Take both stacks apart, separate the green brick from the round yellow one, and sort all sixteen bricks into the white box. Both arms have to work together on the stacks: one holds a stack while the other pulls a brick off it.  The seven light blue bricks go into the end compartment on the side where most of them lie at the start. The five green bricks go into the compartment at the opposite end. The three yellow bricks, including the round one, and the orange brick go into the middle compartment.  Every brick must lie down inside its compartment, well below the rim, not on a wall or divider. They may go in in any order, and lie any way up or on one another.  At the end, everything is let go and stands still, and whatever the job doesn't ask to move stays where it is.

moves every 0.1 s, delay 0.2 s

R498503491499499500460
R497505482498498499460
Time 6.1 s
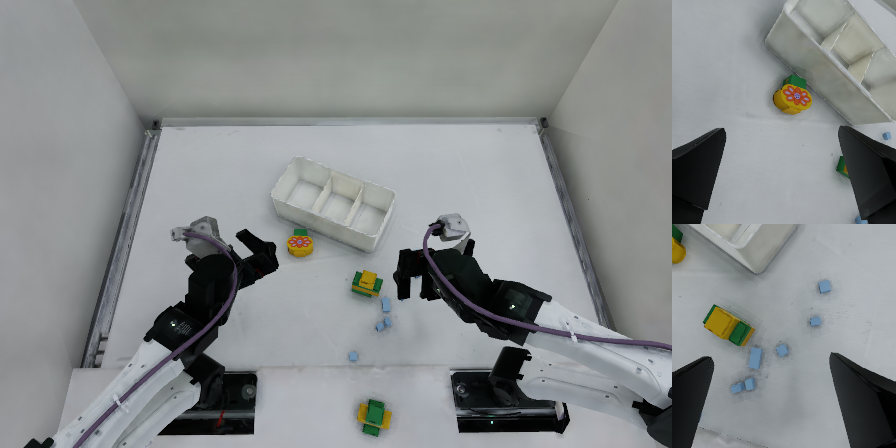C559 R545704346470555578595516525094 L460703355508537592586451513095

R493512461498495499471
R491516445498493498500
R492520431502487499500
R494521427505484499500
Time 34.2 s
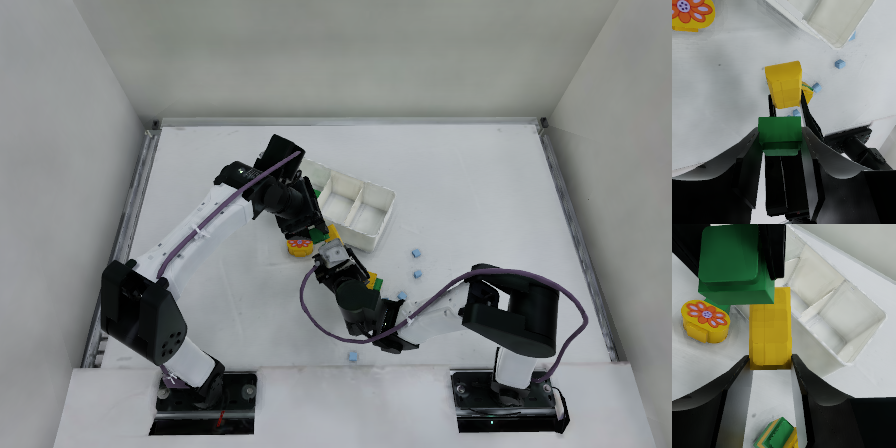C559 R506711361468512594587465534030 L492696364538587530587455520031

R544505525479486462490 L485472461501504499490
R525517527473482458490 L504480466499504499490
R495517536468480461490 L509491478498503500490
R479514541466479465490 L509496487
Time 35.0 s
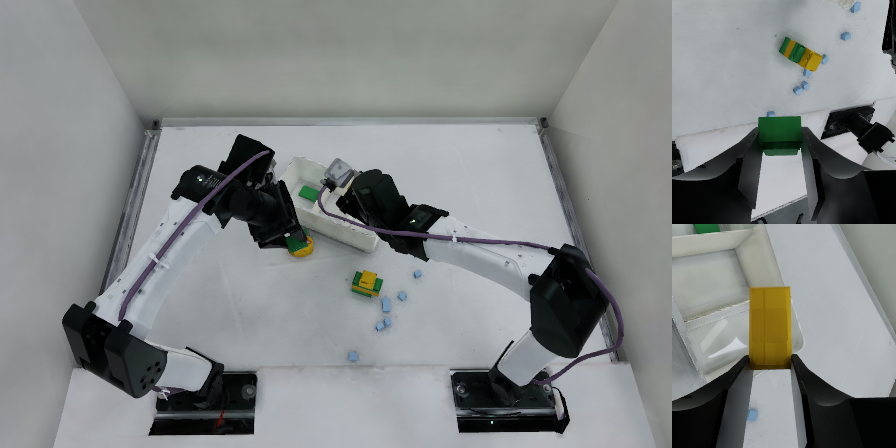C559 R519699389470558576558447562030 L484685353539587530587455519031

R485535513468489485490 L500497500
R500545496475492488490
R512554481481494489490
R508547486488495493490
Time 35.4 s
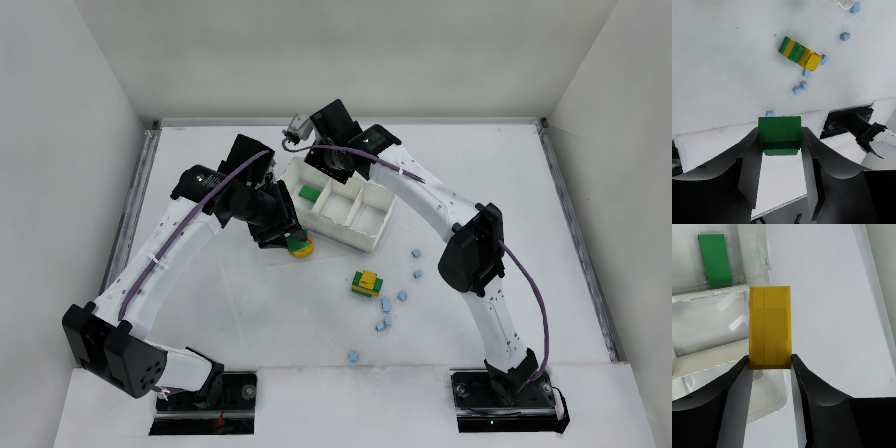C559 R507702407474580553545461581029 L484685353539587530587455519031

R502544495493496496490
R499539503497497499490
R496532509500497501490
R495532511501497502490
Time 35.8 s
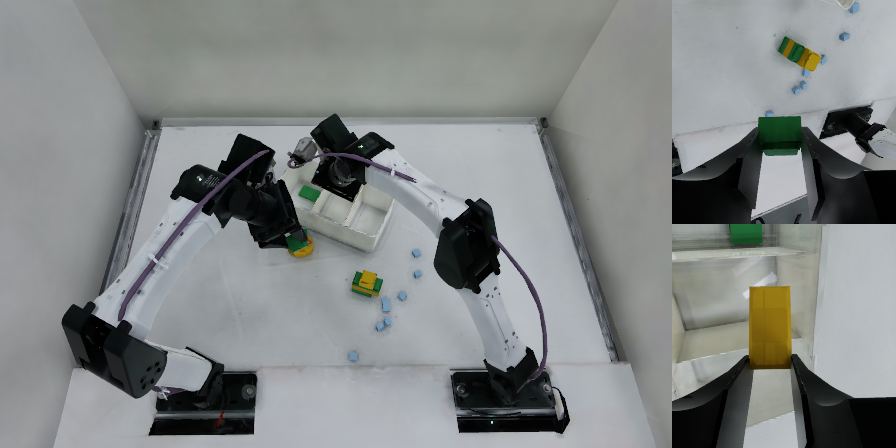C559 R511715402479588543540468586029 L484685352539587530587455520031

R494531511502497502490
R494531510501497502490
R494523508501497501490
R493515506
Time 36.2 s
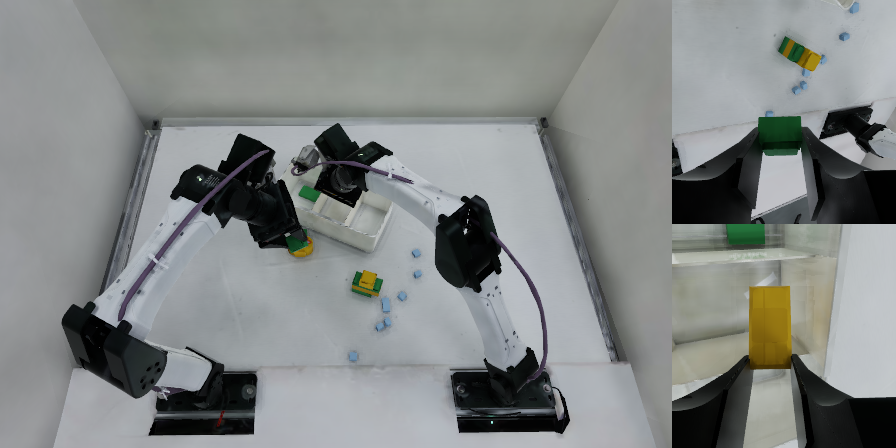C559 R511722404479587543540467586029 L484685352539587530587455520031

R494513504
R495514501
R496515500
R497515500498498499490
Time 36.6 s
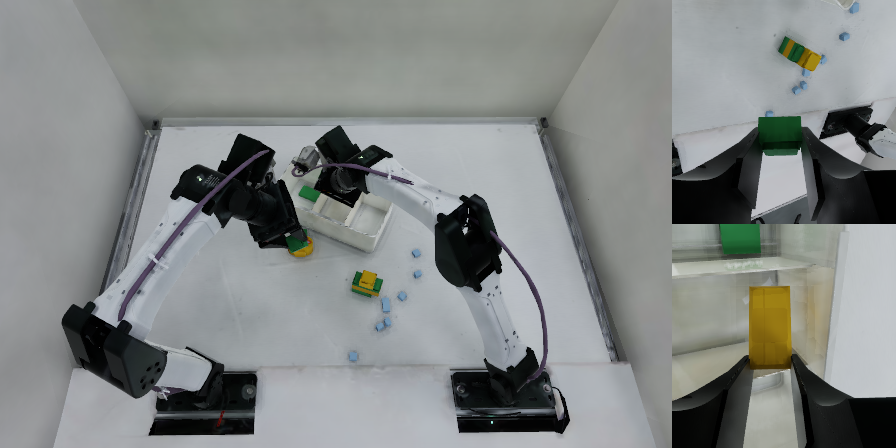C559 R511723406477586545541466585029 L484685352539587530587455520031

R497514499498498499490
R498511498
R499505499
hold
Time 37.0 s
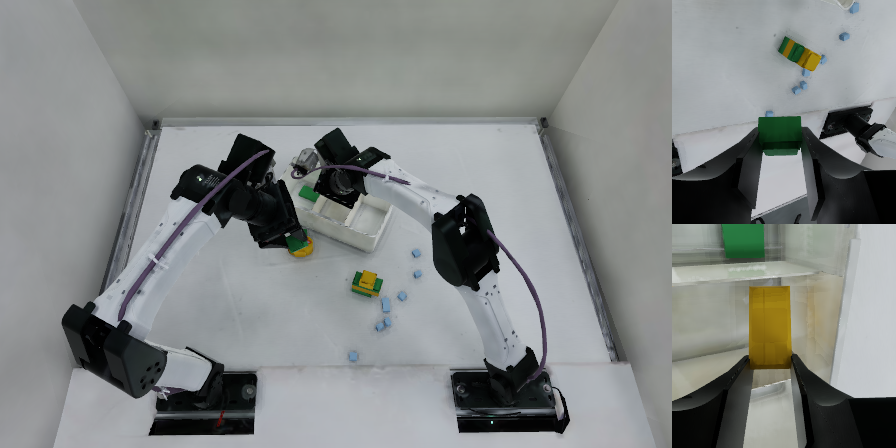C559 R510726406477587544539467586029 L484685352539587530587455520031

R499498500
R499498500
hold
hold
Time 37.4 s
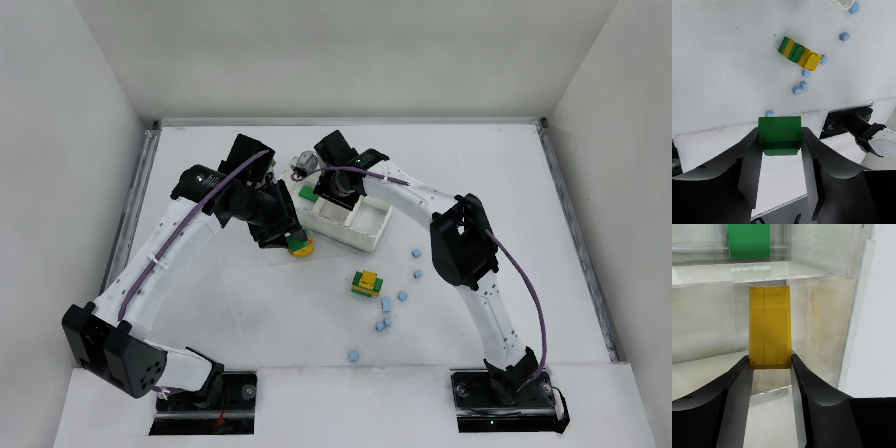C559 R510727406477587543538467586029 L484685352539587530587455520031

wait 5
R500499500500500500514 L493498506501502501490
R500498500500500500512 L486495513502504503490
R500489498500500500511 L469489528504508506490
R499479496 L454488541505512510490
R499455492 L446494554505518515490
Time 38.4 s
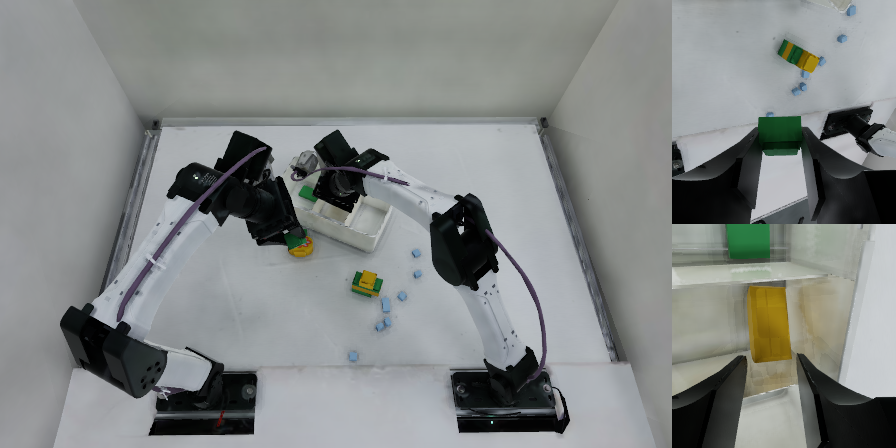C559 R510727406477587544538467586040 L482682354538586533587454517031

R497431489 L445500558504524518490
R498418478501500506500 L467521560504530520490
R502421463500500509500 L487539561504533522490
R514453441497500516500 L513559555503531522490
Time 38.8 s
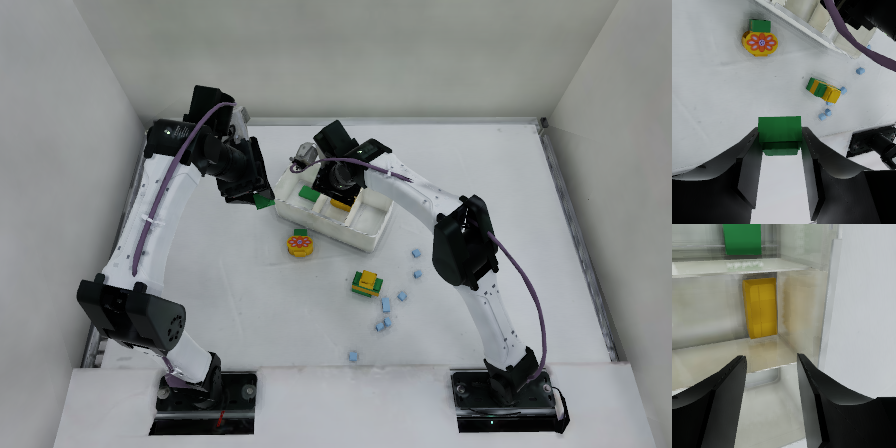C559 R510717406476586545539467586041 L466676374530587539593465506031

R518472431496499524500 L529566554504529521490
R518489429498498531500 L539566555506526519490
R507489442503497538500 L542564557508523517490
R498493453506496542500 L533558552508517514490
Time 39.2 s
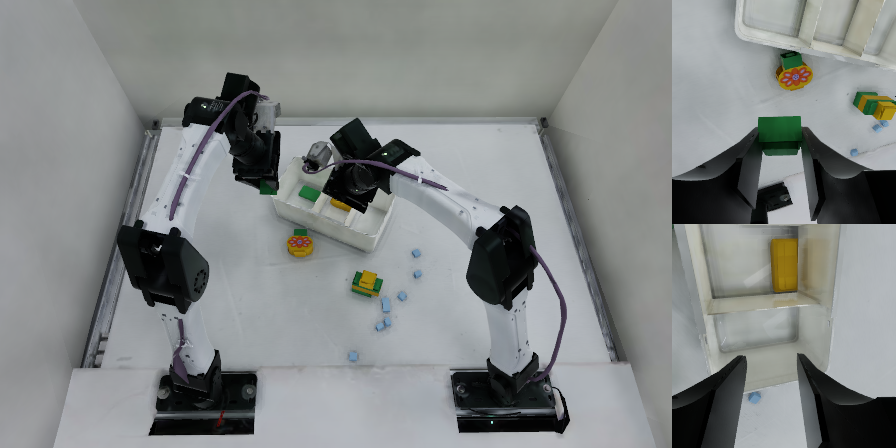C559 R517707388468586539541475588041 L470691389523592531596483478031

R498497457506495542500 L525555543507513511490
R497500459507493541500 L511547528505508507490
R496501458507490540500 L503541520505505504490
R495501460508489538500 L499541512503503502490
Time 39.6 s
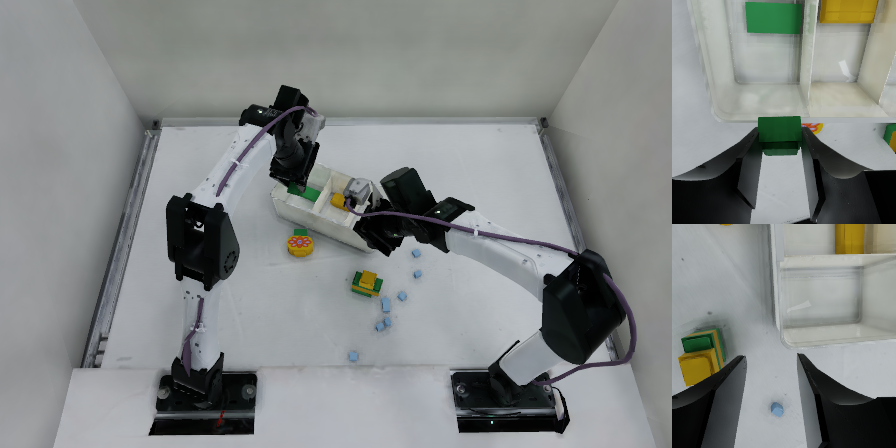C559 R525713367443573537544490589041 L481708402518593531592496461031

R495499462508487535500 L498547505500502502490
R493493472509489530500 L498546504
R491487480509490524500 L499544505
R489480492508492518500 L499544504
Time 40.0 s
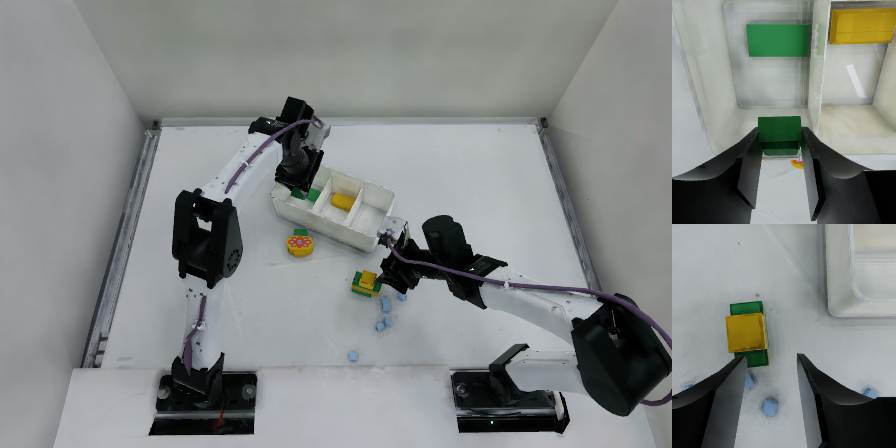C559 R529723352422553533540501592041 L482717405517593534591498458031

R489479499506495513500 L498545502
R491481502504497509500 L497538501
R494487501503498506500 L497532499498501502490
R496491499501498504500 L496526498498501503490
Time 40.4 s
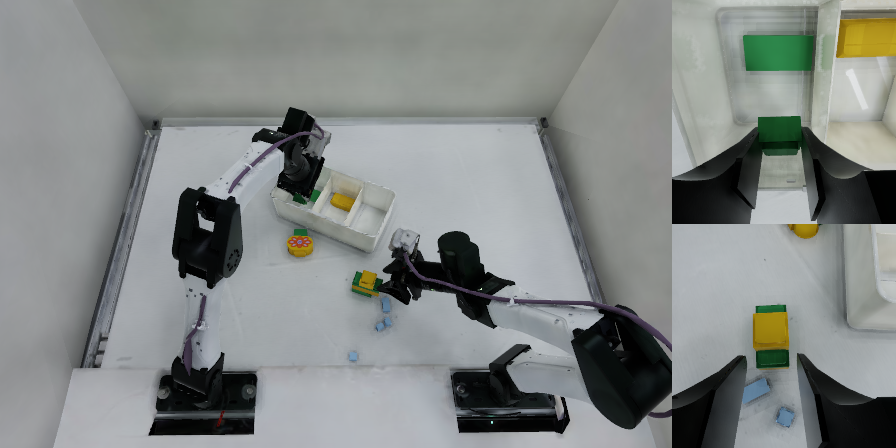C559 R527721349413539531534501594041 L483725406518592536591499458031

R497493499501499503500 L495523496497501503490
R498495499 L495522495496501503490
R499496500 L496522494496501503490
L496521494496501502490
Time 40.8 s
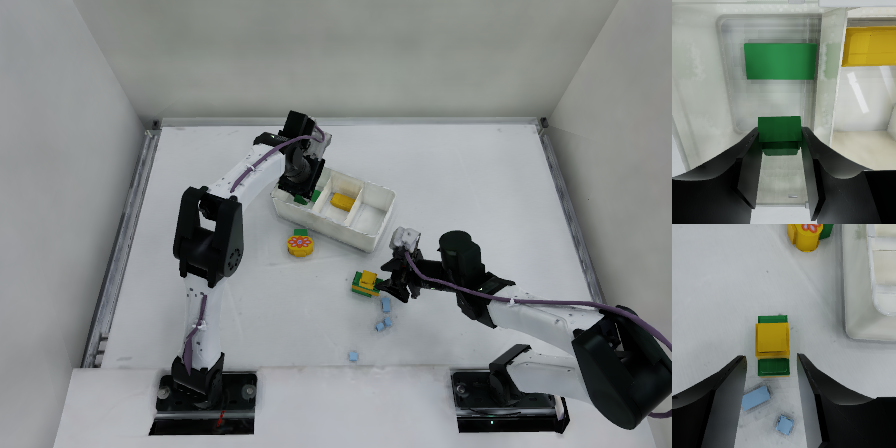C559 R526719349412536530533501594041 L483726407518591537591500458031

L496516495497501502490
L498508498
hold
L500496502
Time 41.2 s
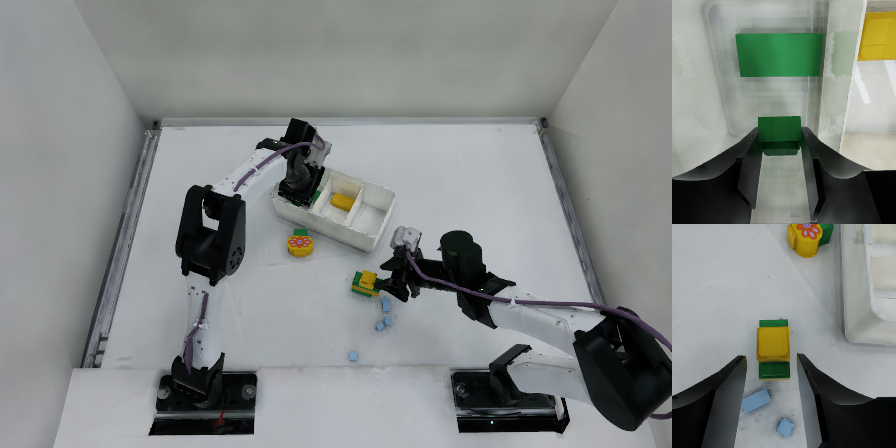C559 R526718349411535530533501595041 L482732405516593533591500458031

L500497501
L499497501
L500497500
L499497500
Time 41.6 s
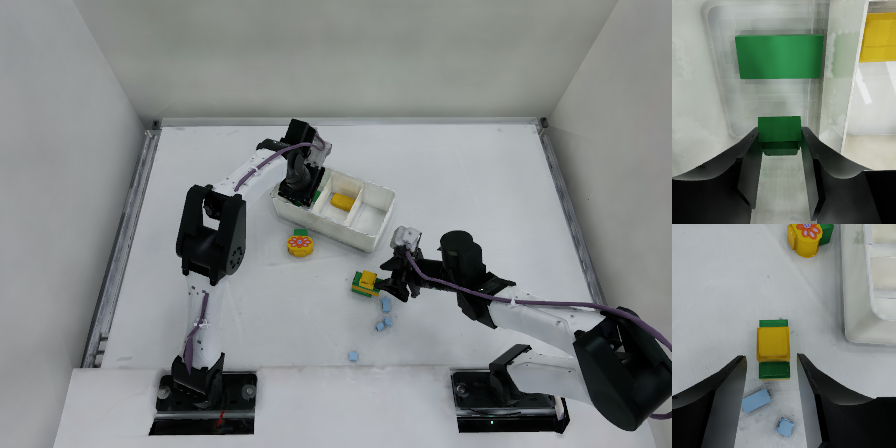C559 R526718349411535530533501595041 L482732406516593534590500457031

L500497500
L500497500
L500497500
L500497500
R496508502500500500515 L500497500500500500514
R492515504500500500515 L500497500500500500510
R487527506500500500511 L500488500500500500509
R483534507 L500478499
R482529507 L500454499
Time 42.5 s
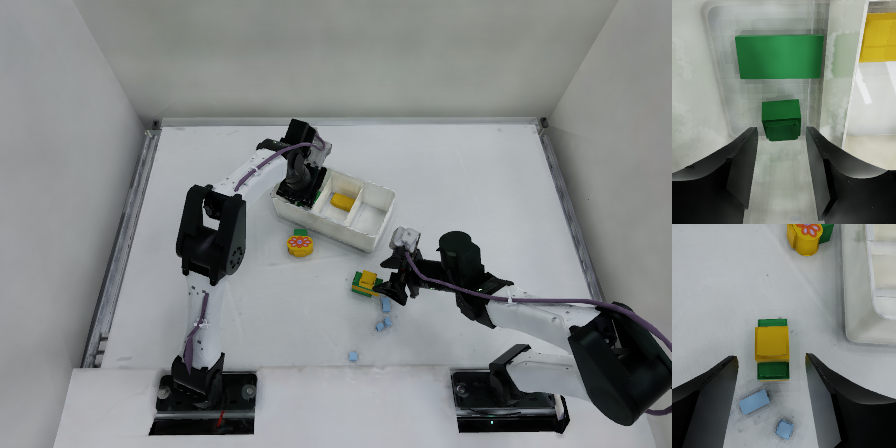C559 R525723349412536530533502594055 L482732406516593534590500457041

R483520509504501503500 L500430501
R487504511506501504500 L507417490505503498500
R490495510506501504500 L513417475506507497500
R493492507505501503500 L524438451510518495500
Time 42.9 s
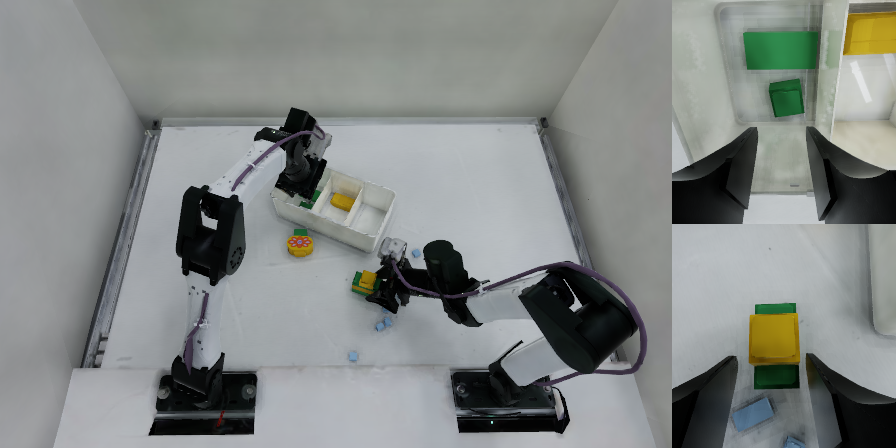C559 R522734349412539528532504595055 L482718408517592536590500457041

R494493504503501502500 L537452439516528491500
R495496503 L541468440521536487500
R496497502 L542474454525541483500
R496497502 L542476475531543481500
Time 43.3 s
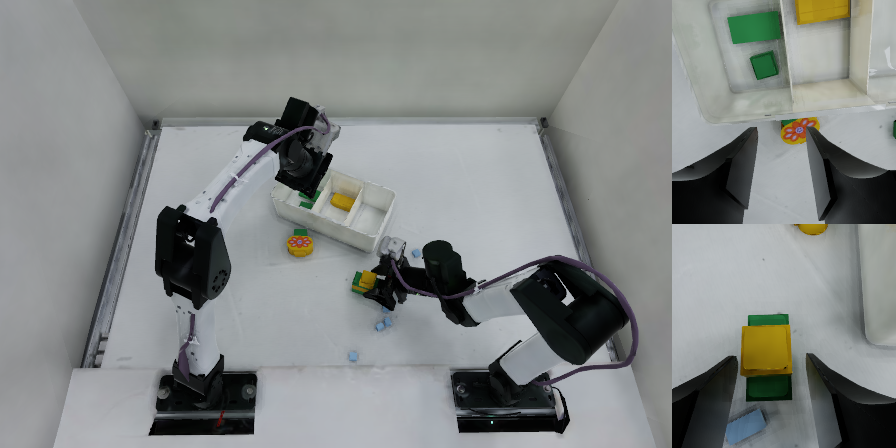C559 R521732351412537530533502594055 L487704393524589540583502444041

R497498502 L541478482534544480500
R498499502 L541477483536544481500
R499499502 L542473481539545481500
L542469481541543482500
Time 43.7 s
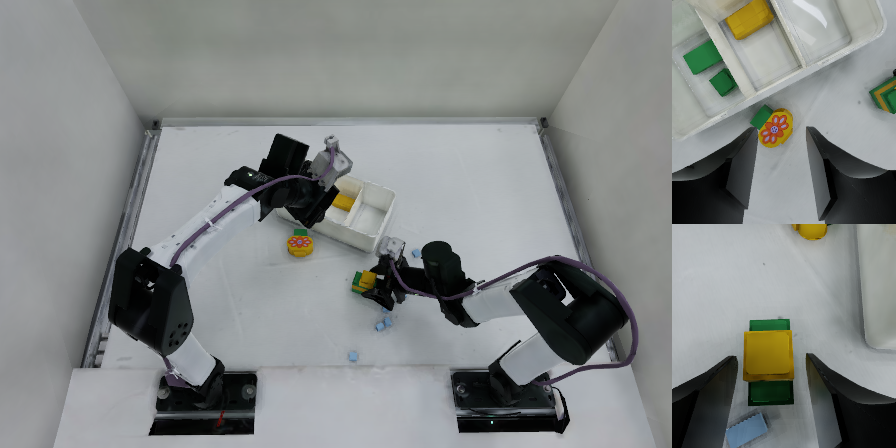C559 R521732351412536530533502594055 L494702379554572543555509417041

L540469480541541483500
L534471484535534486500
L529474488529528488500
L522478492520519491500
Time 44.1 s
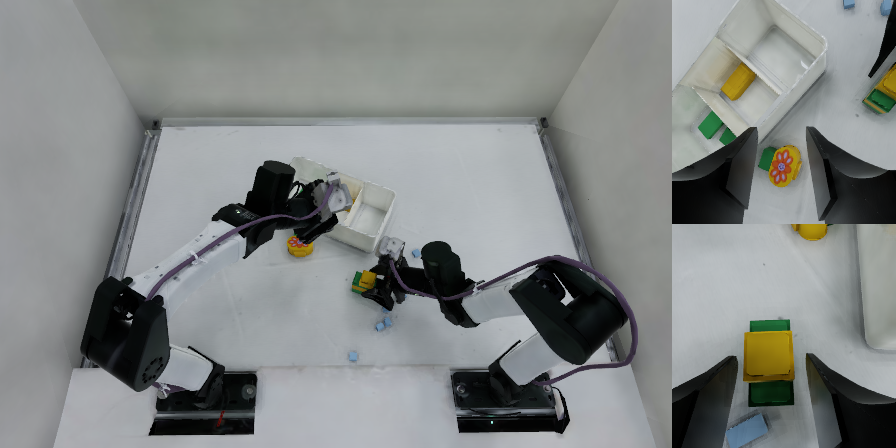C559 R521732351412536530533502594055 L501699374575553541529529409041

L517484494513513493500
L512488494508509495500
L510491494505507496500
L508494493503506497500
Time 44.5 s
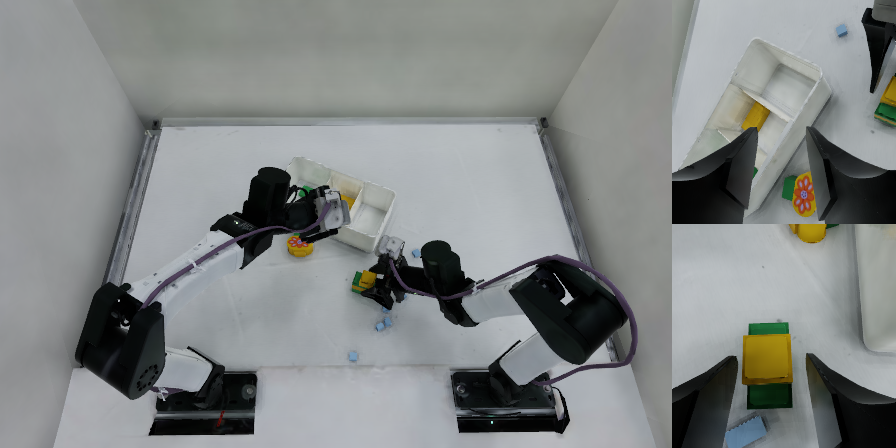C559 R520731351412535531533501594055 L506694373584541537517544412041

L508496493502505497500
L506497494502504497500
L504498496501503498500
L502498498
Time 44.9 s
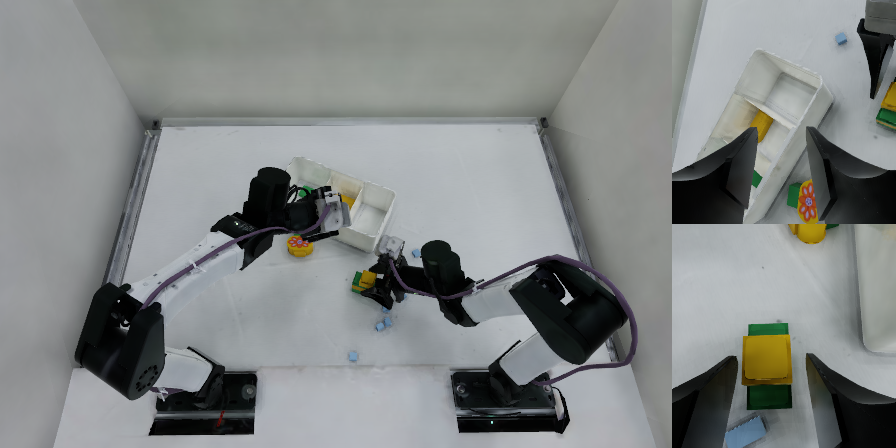C559 R520731351412535531533501594055 L507693372585538535515546412041

hold
hold
hold
hold
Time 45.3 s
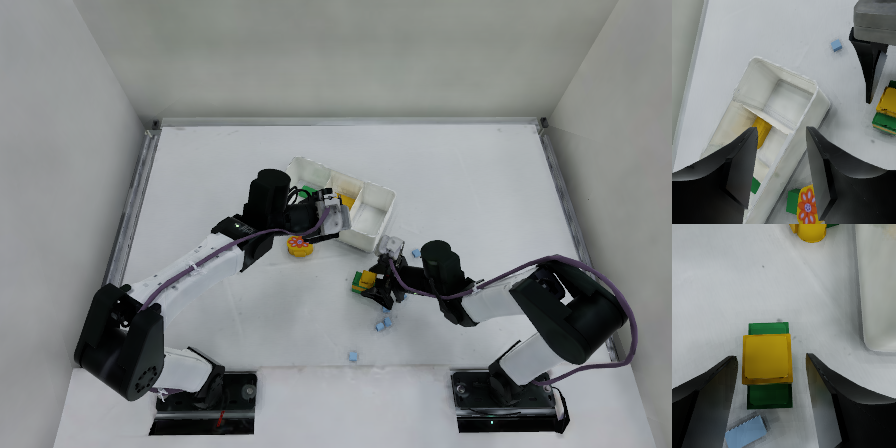C559 R520732351412536531533502594055 L508693371587537533514546412041

R500501499500499501460 L499500501500499500514
R500502498501499500460 L500500501500499500514
R500502498501499501460 L499500501500499500511
R500501498501499500470
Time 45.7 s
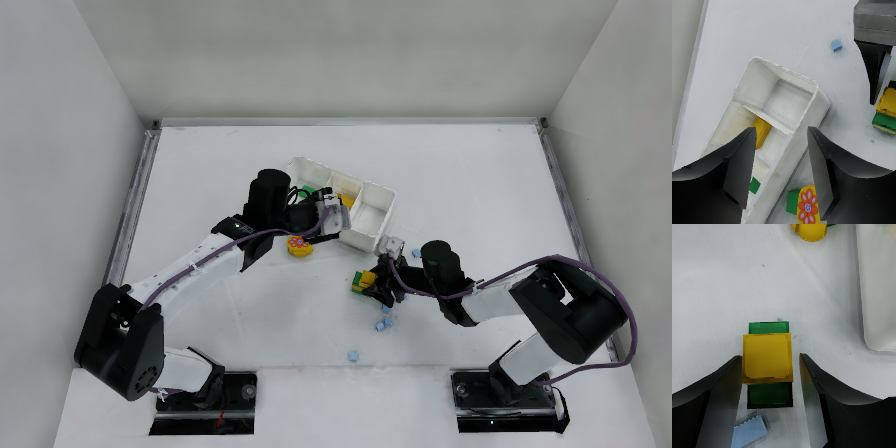C559 R520732351412536530533502594038 L508693371587537533514546412048

R500492499501500500470 L508500503
R501483498500499500470 L517500504
R507471502491503500490 L531508509
R513459507483507500490 L542516517
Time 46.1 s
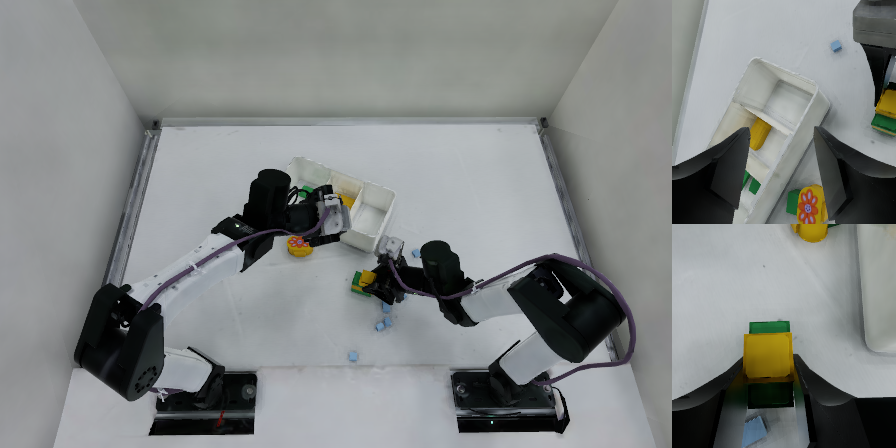C559 R520732351412536530533502594032 L509692371587537533513547413054

R522465511469512500490 L538519524499497500500
R530481509457515498490 L530514526500495499500
R534501502447516498490 L516502523502495498500
R535510495442517499490 L509492519503495497500
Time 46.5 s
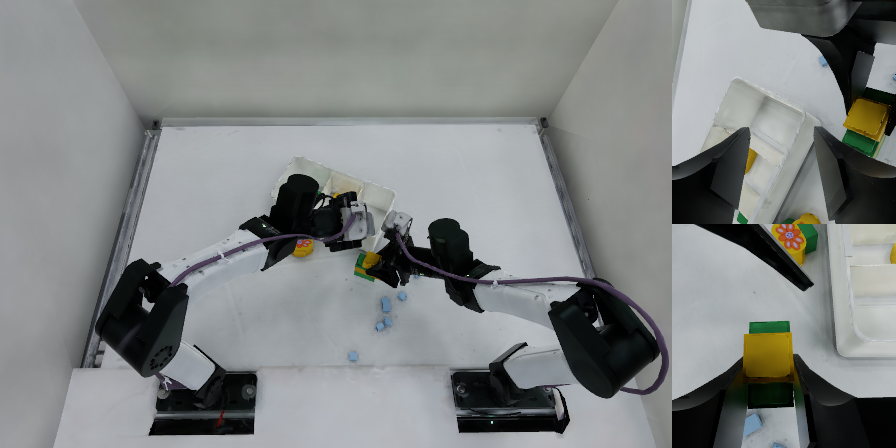C559 R523717357413536533540512591032 L520700371587540529509545411054

R532509492441517503490 L506489514503496497500
R530504493442519506490 L504491512502497498500
R528499494444520509490 L504494510501497499500
R526495495446520510490 L503495509
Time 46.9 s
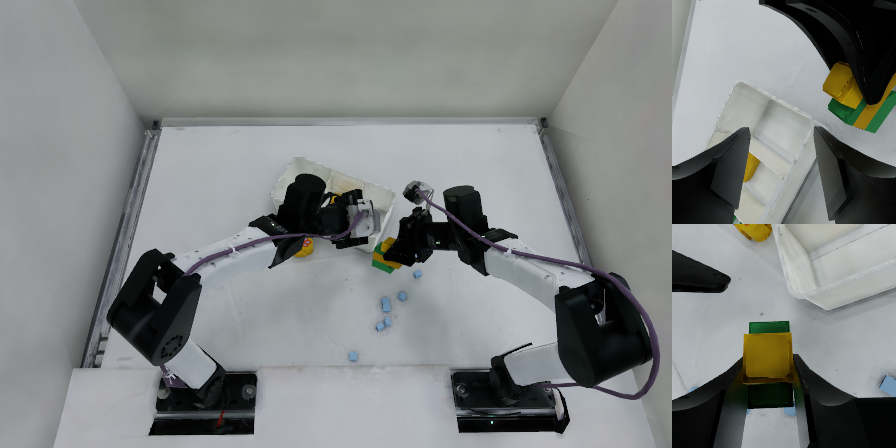C559 R535716363420553529558554561032 L522701374587538531512546412054

R523492496447521512490 L503496508
R520490497448522514490 L502500505
R517489498448523516490 L501502502
R515487499449524517490
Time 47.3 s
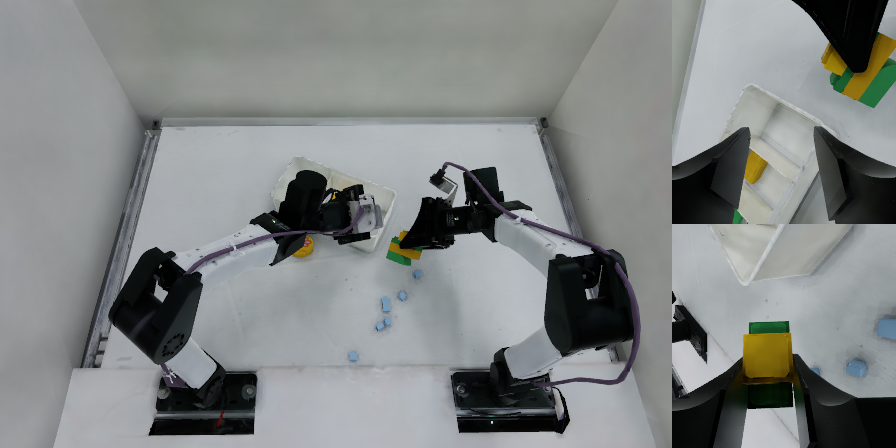C559 R543715367422558523562575521032 L523699376587537534514547413054

R510486503449524518490
R507485506450525519490
R497485512450525519490
R489486516449525519490
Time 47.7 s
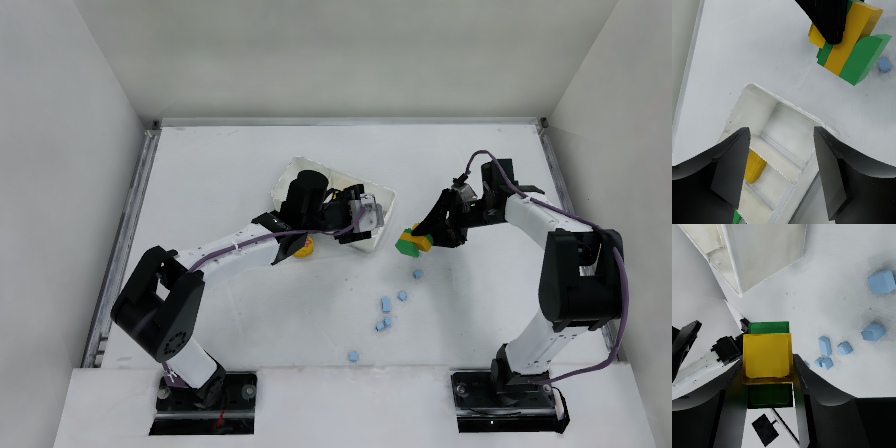C559 R549713372420557518549580465032 L523699377586537534514547413054

R469489522454522517490
R455491527458519515490
R452493523468513513490
R457492520476509511490
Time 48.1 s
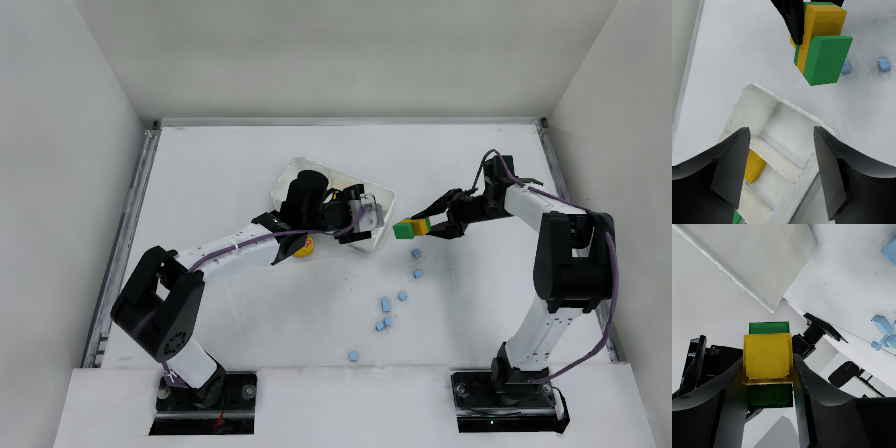C559 R545712379417554514526561425032 L523699377586537534514547413054

R476491514485507508490
R489491508491505506490
R494491503495502505490
R495493499497500504490
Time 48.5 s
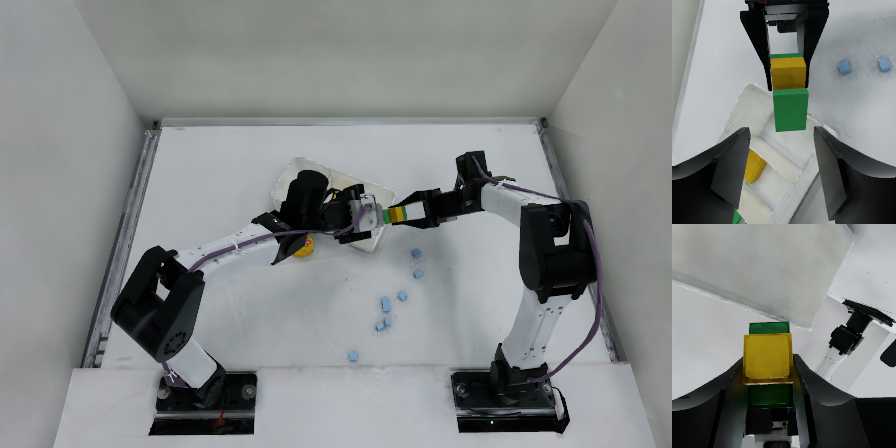C559 R535712384415551512517548414032 L523699377586537534514547413054

R495494497497499503490
R495494497498499503490
R496495496498499503490
R496496496
